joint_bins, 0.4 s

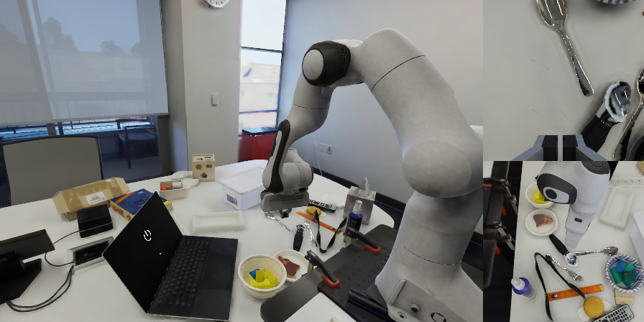R joints -5 45 -6 -126 11 167 50, 482 -115 101, -7 -2 -100, -41 -91 5, 4. Camera -84 572 651, 74 -58 -34, -61 -79 3

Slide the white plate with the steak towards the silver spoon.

141 122 125 110 145 133 156 19
